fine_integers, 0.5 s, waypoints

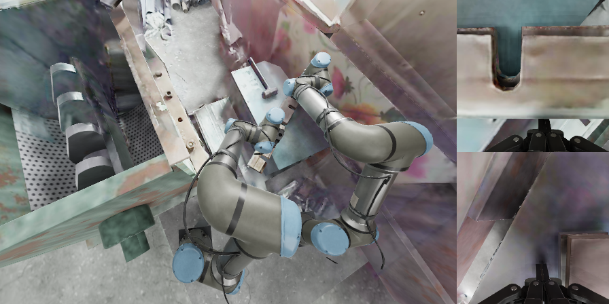R 781 -410 31, 5 -6 -100, -79 60 -8, 1. L 523 -137 6, 1 -3 -100, -79 61 -3, 0. Camera 219 144 895, 26 -9 -96, -12 -99 6
78141,-41010,3088,-13841,28000,-1202,86,52333,-13665,555,13905,-28135,501,0

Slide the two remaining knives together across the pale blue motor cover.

77346,-40426,2809,-13933,27964,-1181,0,51689,-13833,663,13913,-28154,548,13
